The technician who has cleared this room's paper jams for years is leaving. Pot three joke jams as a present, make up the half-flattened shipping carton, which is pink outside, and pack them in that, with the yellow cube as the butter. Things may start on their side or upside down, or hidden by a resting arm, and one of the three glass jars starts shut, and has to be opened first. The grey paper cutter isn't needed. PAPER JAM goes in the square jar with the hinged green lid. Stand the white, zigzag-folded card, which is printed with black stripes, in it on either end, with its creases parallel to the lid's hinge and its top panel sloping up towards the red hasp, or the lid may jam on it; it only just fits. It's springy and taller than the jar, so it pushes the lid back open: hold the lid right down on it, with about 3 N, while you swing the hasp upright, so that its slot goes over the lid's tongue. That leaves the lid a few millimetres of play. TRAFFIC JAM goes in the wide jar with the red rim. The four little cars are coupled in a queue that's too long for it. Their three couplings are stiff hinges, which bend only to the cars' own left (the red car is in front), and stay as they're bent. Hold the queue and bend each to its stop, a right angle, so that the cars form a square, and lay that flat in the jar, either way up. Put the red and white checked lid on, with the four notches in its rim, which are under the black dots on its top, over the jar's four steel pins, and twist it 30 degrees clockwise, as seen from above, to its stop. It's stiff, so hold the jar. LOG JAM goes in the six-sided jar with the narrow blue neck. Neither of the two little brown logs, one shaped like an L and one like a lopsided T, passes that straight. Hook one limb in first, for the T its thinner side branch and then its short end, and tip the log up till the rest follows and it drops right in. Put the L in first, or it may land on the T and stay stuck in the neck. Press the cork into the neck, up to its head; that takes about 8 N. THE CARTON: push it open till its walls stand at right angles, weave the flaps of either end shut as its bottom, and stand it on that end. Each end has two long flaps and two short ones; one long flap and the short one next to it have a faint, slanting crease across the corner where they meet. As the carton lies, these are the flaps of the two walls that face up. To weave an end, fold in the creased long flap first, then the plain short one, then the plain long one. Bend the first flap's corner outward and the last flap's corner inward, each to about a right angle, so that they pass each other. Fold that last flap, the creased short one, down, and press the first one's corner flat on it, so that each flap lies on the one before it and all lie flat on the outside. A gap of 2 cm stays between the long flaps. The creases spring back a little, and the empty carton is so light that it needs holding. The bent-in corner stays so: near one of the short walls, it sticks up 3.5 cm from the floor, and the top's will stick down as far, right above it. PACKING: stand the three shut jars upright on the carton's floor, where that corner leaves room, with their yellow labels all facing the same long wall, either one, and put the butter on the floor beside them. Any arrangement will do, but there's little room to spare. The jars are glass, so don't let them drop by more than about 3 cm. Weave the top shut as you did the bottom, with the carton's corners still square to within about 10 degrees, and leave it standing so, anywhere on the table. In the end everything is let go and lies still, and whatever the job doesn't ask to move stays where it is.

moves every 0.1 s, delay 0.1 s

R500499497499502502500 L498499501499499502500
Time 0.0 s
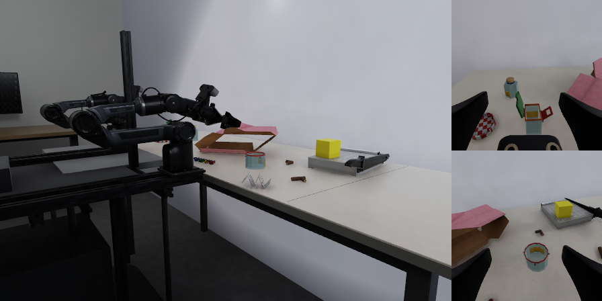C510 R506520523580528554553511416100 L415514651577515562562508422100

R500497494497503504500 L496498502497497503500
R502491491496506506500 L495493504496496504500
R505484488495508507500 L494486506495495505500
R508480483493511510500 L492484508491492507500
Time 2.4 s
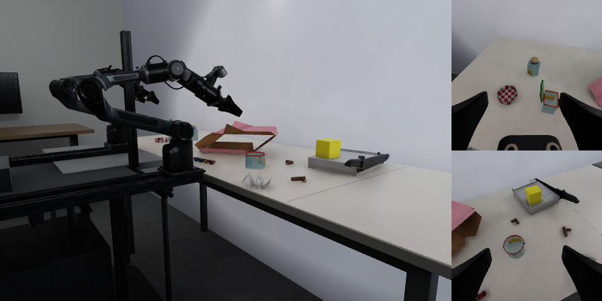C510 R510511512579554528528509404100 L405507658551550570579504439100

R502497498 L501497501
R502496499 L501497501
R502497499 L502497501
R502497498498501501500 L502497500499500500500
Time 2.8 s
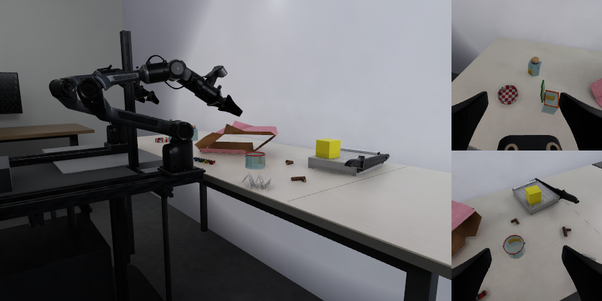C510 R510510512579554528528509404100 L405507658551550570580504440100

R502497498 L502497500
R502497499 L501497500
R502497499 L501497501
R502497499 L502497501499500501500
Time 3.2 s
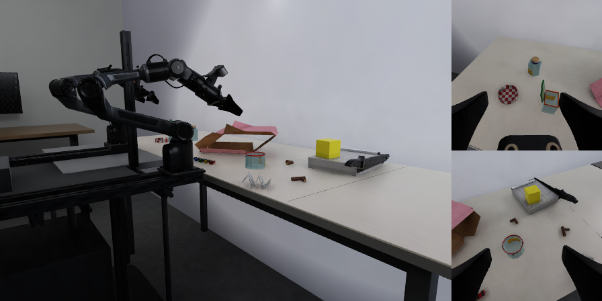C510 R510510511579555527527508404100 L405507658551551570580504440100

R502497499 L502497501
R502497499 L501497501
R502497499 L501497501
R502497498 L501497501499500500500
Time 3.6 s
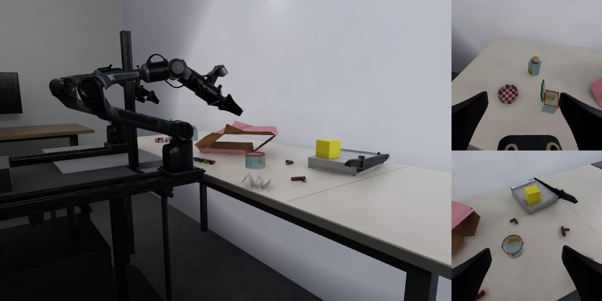C510 R510510511579555527527508404100 L405506658550551570580504440100

R502497498499501501500 L501497501
R503496498 L501497501
R504495497499501499500 L500497501499499501500
R504495497 L500497502
R505494498 L500497502
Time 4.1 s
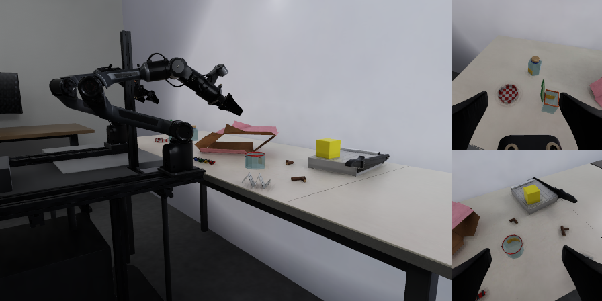C510 R510510511579556526526508404100 L405506658550552569580504440100

R505494499 L501495503500499500500
R505493500500501498500 L503492505501499499500
R505492498500502499500 L500491507498497500500
R506491496499503501500 L497490508495495502500
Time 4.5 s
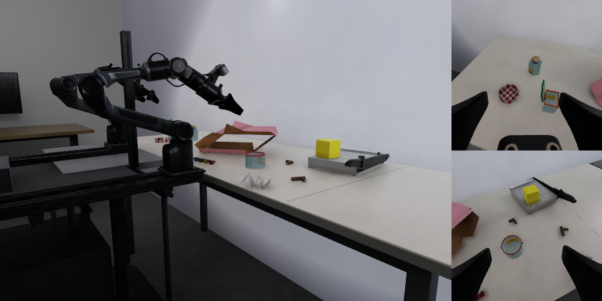C510 R511509511579556526526508404100 L405505659549552570580504440100

R507488491498505503500 L492489510490492504500
R507488487497508506500 L487489512486489506500
R509486480495511511500 L484489512483487507500
R509484475495514514500 L485489511482488507500
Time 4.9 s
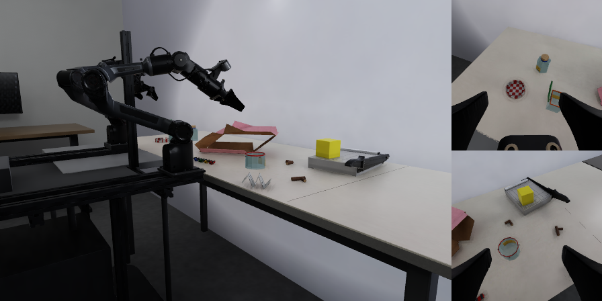C510 R513506507577561517517506402100 L400501663536564568587502451100

R507489482496510510500 L491493507488492505500
R505490483497509510500 L492496505490493503500
R505491483497509510500 L492496505491494502500
R506490481497510510500 L493495505492494502500
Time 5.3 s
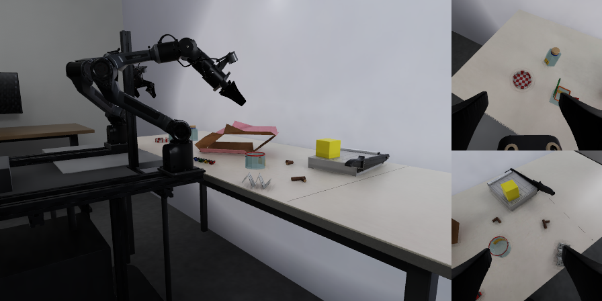C510 R515502501571571506504505400100 L396499664527574562591501460100

R504493487498506507500 L497496503494497501500
R503495487498506506500 L499498502495498501500
R503495488498505506500 L498498502496498501500
R503495490499505506500 L499498503496498501500
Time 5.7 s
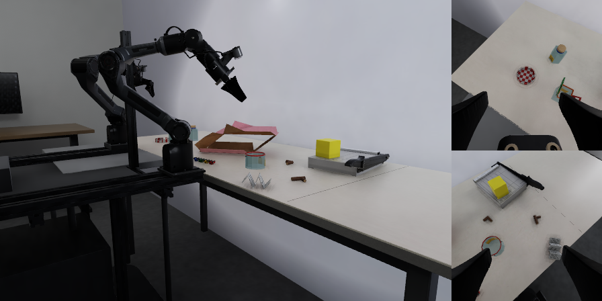C510 R516500497565576500496503400100 L395499665524577559593500462100

R503495490499505505500 L498497503497498501500
R502496492499503504500 L499498502497498500500
R502496492499504504500 L499498502
R503496492499504504500 L500499502
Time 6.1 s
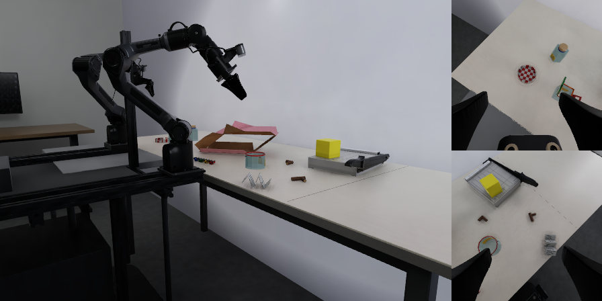C510 R516499495562579497492503400100 L394498665522579557593500464100

R503496493499504504500 L501499501
R502497493499503502500 L503498501
R501498495 L503498501
R501499496 L502498501
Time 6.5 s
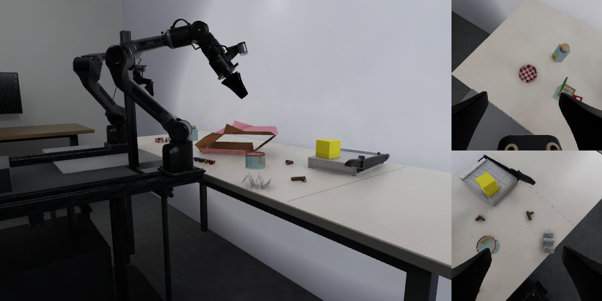C510 R516498493560580496489503401100 L394498666521579557594500465100

R501499497 L502499501
R501499497 L502499501
R502499497 L502499501
R501499497 L502499501
R501499497 L503499501
R501499497 L503499501
R502499498 L503499501
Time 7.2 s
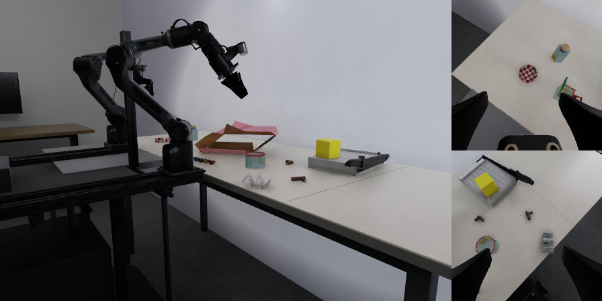C510 R516498493560580495489502401100 L394498666521579557594500465100

R502499498 L502499501
R502499498 L502499501
R501499498 L502499501
R502498507499495500500 L509498498500505500500
R503496516499491499500 L517496495501509499500
R503496528499484499500 L527496489501516499500
R502496535500481498500 L533496484501520499500
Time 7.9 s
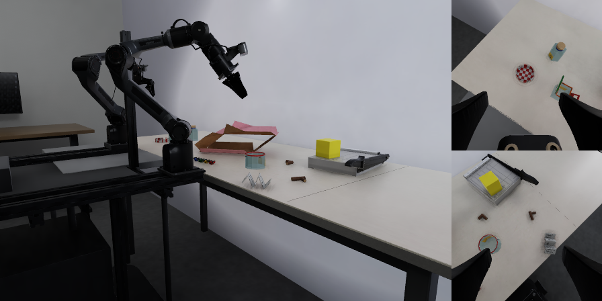C510 R517498498560580501498502400100 L397498664526579555590500457100

R499496538500479498500 L536496479501523499500
R496496540500477499500 L537497475501524499500
R493496541500476499500 L535497472501524499500
R490496542500476498500 L533497470501524499500
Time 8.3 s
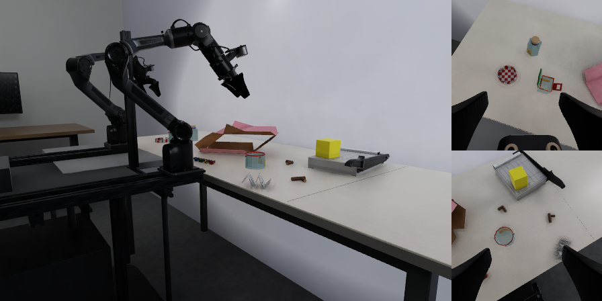C510 R515498511557580515523502403100 L409498657540579546575500434100

R487496541500476498500 L530497468500523499500
R484496539500477499500 L527497467501523499500
R482496536500477499500 L524497465501523499500
R480496535500477499500 L521497464501523499500
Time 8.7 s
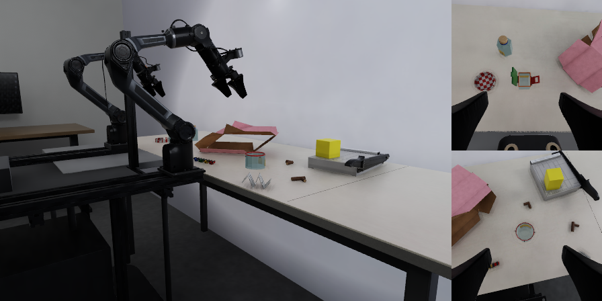C510 R509499525550581531550502413100 L419499646551580533554500416100

R477496534500477499500 L518497463500523499500
R474496533500477499500 L516497461500523499500
R473497529500478499500 L512497464500521499500
R475497524500480499500 L509497468500518499500
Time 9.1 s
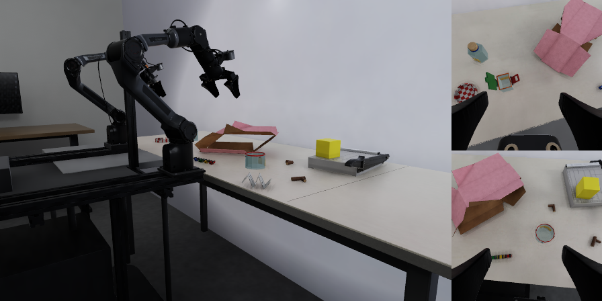C510 R500499536540581543572502431100 L425499634557580518531499405100

R481496517500485499500 L505497476501513499500
R484496513500488499500 L503497483501509499500
R485496511500489499500 L502497489500506499500
R487497509500491499500 L501497493500504499500
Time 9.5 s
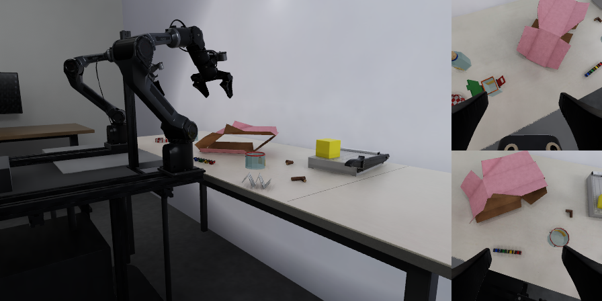C510 R494499541532581549582502443100 L427499628559580511519500402100

R490496507501493499500 L501497493500504499500
R492496505501494499500 L501497493500504499500
R495496503500496499500 L501496494500503499500
R495497504500496499500 L500497496
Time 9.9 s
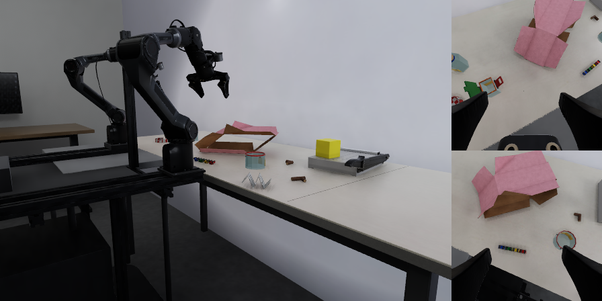C510 R491499543528581551586502450100 L427499627559580509516500401100

R494497504501495499500 L500497497
R493496504501495499500 L500497498
R494496504501496499500 L500497498
R496497503501497499500 L500497498
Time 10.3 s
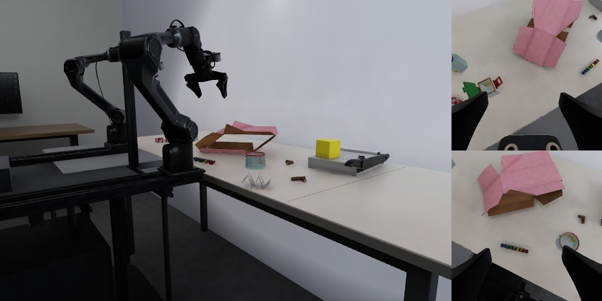C510 R488499544525581552589502454100 L427499626559580509516500401100

R499497501 L500497498
R501497500 L500497498
R501497501 L500497498
R501497501 L500497499
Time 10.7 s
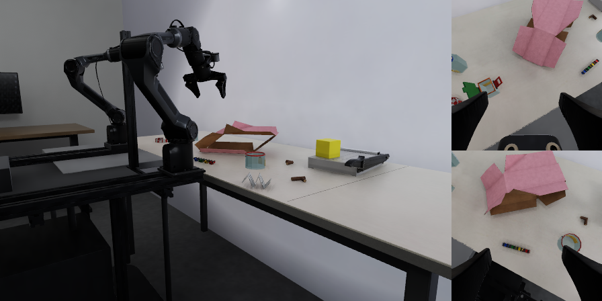C510 R488499545525581553589502455100 L427499626560580509515500401100

R501497500 L500497500
R502497500
R502497500
R501497501
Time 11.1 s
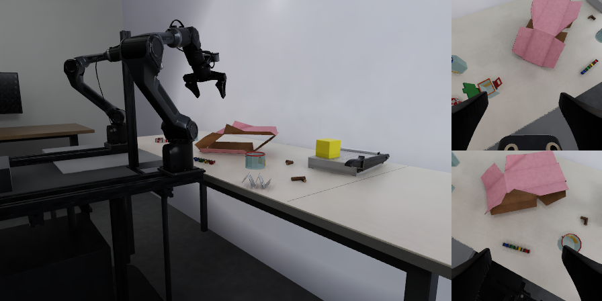C510 R488499545525581553590502456100 L427498626560580509515500401100

R501497501
R501497501
R502497500
R502497500
R501501501501503502500
R499505502501506506500
R498510503502512510490
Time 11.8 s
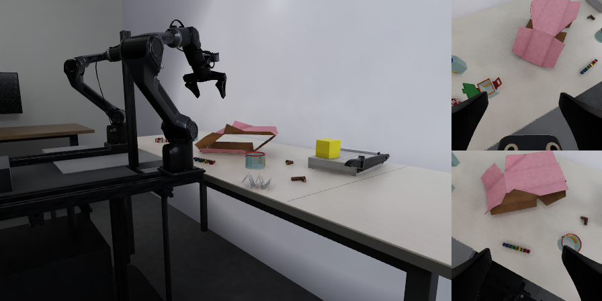C510 R488499545525581553589503454100 L427498626560580508515500401100

R498516504502516513490
R497520506502517515489
R497521507501518516493
R497521507501518516490
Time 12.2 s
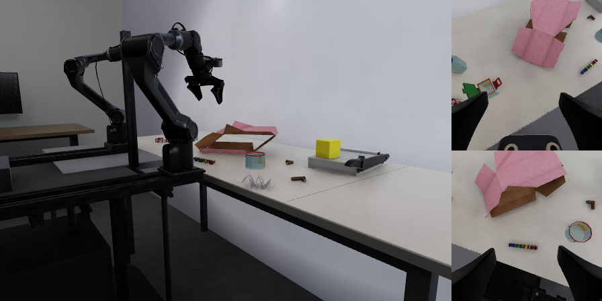C510 R486505545521584550577517439084 L427498626560580509515500401100

R497521507501518516493
R497521507500519515491
R497521507500519515493
R497521507499520515491
